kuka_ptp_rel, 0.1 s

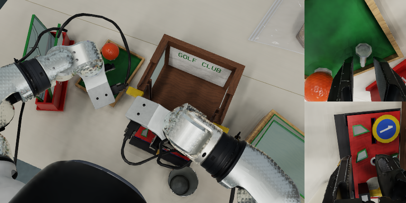R joints -91 -26 66 -3 54 79 27, 250 24 58, 1 26 -97, 100 -4 0, 30. L joints -70 64 -65 14 28 -11 -73, 320 244 21, 16 22 -96, -78 62 1, 25. Camera 99 -34 681, 32 17 -93, 46 -89 0

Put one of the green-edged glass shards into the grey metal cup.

R: PTP_REL {A1 0.10, A2 0.09, A3 0.36, A4 0.32, A5 -0.24, A6 -0.31, A7 0.05}
R: GRIP(30.5)
L: PTP_REL {A1 -0.77, A2 0.71, A3 0.39, A4 -0.80, A5 -0.76, A6 -0.19, A7 -1.18}
L: GRIP(26.0)
